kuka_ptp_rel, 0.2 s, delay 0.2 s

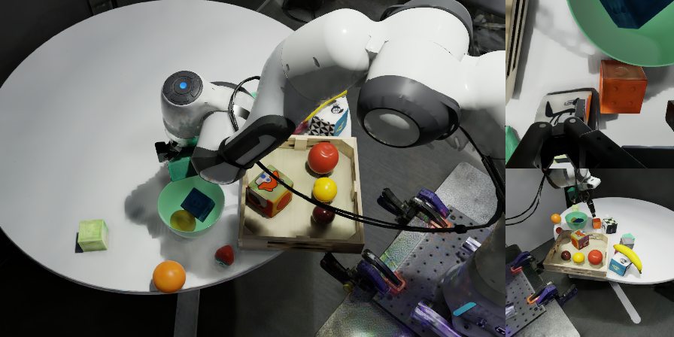R joints 22 39 -7 -105 -16 155 62, 670 156 111, 23 -14 -96, 51 86 0, 77. Camera 85 590 1110, 37 -42 -83, -75 -66 0

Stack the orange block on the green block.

PTP_REL {A1 -0.01, A2 0.06, A3 0.07, A4 0.07, A5 -0.11, A6 -0.02, A7 0.13}
GRIP(77.3)
